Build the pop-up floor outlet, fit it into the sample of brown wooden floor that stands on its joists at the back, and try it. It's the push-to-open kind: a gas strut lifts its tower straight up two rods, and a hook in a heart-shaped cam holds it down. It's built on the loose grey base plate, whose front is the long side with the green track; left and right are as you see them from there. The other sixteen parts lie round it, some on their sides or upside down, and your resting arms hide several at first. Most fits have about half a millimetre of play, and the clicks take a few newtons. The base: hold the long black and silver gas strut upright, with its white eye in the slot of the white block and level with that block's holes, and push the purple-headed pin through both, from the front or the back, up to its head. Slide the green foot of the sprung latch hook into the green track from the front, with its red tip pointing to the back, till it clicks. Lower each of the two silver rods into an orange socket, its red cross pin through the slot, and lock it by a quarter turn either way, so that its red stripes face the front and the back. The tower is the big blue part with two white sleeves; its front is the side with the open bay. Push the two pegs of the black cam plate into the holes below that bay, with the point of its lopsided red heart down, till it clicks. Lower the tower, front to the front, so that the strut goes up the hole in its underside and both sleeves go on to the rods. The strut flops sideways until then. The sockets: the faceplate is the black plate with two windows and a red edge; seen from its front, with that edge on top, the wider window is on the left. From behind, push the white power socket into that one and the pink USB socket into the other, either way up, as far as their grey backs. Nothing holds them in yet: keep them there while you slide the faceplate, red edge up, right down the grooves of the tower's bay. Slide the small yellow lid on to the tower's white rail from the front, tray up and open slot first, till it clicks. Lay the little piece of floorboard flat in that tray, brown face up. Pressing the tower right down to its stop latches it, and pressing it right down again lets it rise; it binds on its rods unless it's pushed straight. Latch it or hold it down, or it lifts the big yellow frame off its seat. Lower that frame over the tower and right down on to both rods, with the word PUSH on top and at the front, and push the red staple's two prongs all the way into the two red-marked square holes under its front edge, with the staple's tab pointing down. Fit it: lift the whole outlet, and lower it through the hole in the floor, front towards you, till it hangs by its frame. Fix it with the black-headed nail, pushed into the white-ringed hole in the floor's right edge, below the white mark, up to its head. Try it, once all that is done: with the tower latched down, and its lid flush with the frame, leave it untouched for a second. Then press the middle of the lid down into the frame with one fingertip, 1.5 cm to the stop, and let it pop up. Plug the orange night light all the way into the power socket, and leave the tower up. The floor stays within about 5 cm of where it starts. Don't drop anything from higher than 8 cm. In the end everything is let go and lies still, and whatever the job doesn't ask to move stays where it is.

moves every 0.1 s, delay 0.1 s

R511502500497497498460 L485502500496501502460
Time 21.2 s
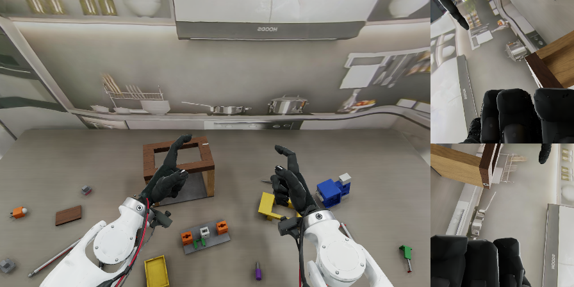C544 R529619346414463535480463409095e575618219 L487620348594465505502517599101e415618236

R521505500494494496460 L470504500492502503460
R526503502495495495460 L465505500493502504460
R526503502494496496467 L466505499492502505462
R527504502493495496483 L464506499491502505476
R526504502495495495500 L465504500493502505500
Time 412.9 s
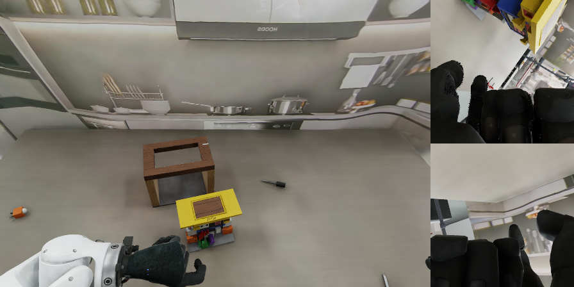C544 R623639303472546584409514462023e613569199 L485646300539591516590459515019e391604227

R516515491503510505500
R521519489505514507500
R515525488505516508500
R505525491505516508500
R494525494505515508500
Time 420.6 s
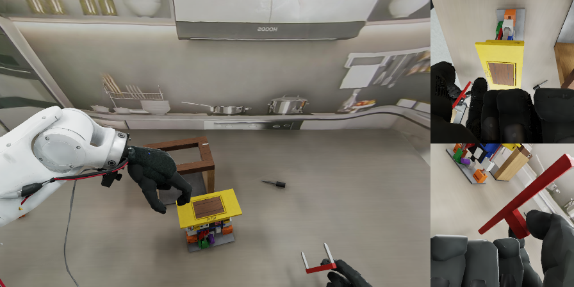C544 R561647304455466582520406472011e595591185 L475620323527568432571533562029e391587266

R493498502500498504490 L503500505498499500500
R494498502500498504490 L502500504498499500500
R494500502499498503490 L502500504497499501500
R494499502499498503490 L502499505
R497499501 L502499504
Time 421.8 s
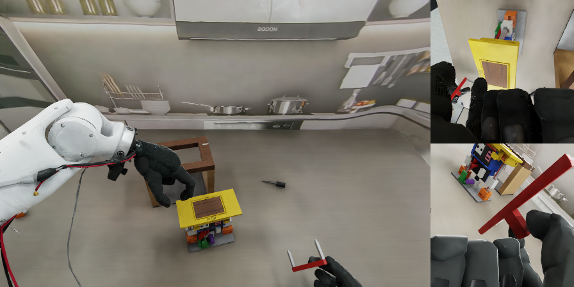C544 R551645305455461580538410477011e595594189 L477621329529561426568542561029e397587272

R479498504498496509490 L509503515494497501500
R470498504496494514490 L511507520490496502500
R478497504498495510490 L510504514494498501500
R490498503499498505490 L506501508498499501500
R493500502499499504490 L504502506498499501500
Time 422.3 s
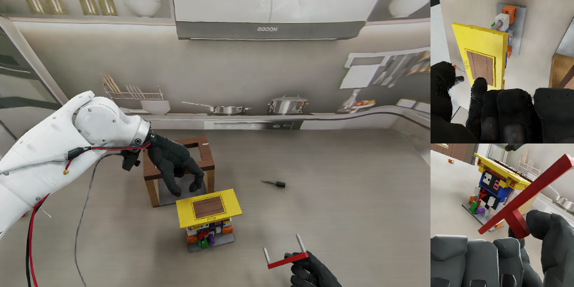C544 R542644307455457578553417484011e593599193 L481623335530554422564549559029e406587280

R491500501499498504490 L504503507497499501500
R491499501499498504490 L504503507497499501500
R491499502499498504490 L505503507497499500500
R491499502499498505490 L505503506497499500500
R491499502499499505490 L505503506497499501500
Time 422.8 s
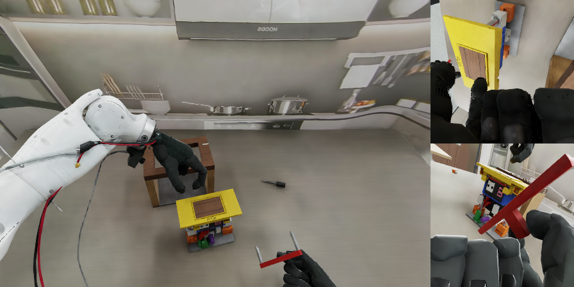C544 R537644308456455578560421488011e592601196 L483625338531550419562553557029e411586283

R491499501498499504490 L505502506497499501500
R480499502496496510490 L509506512494497501500
R471498505494495515490 L513511518491496502500
R468498506493495517490 L513513509494497501500
R469498506493495517490 L510512499497499500500
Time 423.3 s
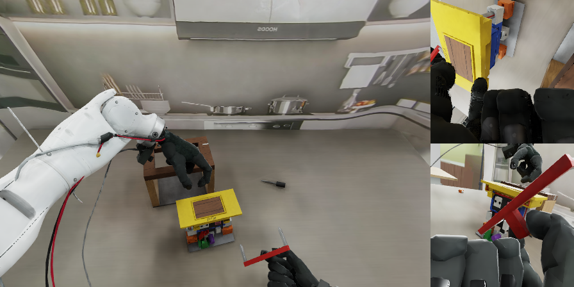C544 R526643309460453579575434499011e588606200 L488629344534543416559560555029e419585287

R470499505492495516490 L503509496
R470499505492496516490 L501504498
R472500505492497516491
R474501504491497516491
R478502504490498516491
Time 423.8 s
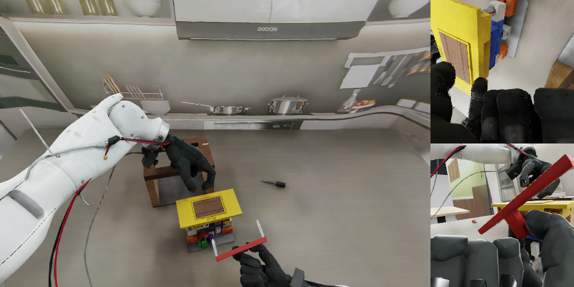C544 R512642311469455584591461513011e580614206 L488631343534542416558561554029e421585288

R480503504490498516491e491507513
R483505503489499515491e495505512
R485507501489500514491
R485507500489500514491
R486507501489500513491
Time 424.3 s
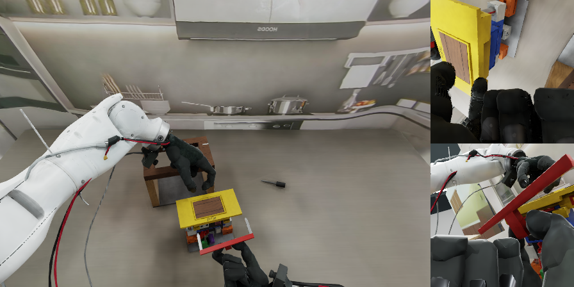C544 R504644312480465592598492518011e575617211 L488631343534542416558561554029e421585288

R491504501493500508491e503501508
R494504502497500504491e508499511
R496506502498499502491
R496507503497500502491
R496506504498500503491
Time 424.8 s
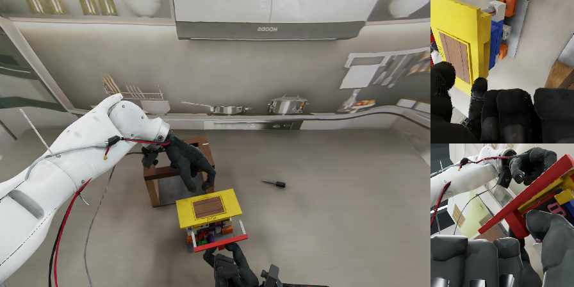C544 R501647314484471594598502518011e574618215 L488631343534542416558561554029e421585288

R495505504498500503491e503500512
R496506504498500502491e505500513
R497504501
R499502500
hold
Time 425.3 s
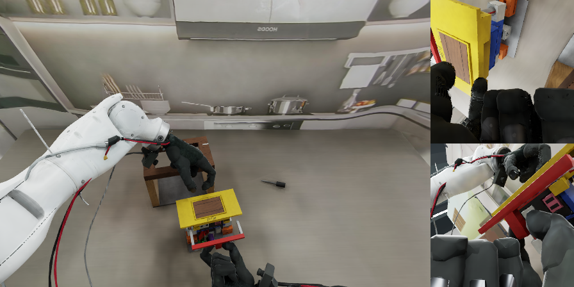C544 R500649315484473595598506518011e574618218 L488631343534542416558561554029e421585288

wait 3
R498499500 L500502498
R497498500 L500504496498500500500
R497498502 L500505495497500500500
R497498503e506498508 L500505494497501500500
R498498502e506498507 L501503495
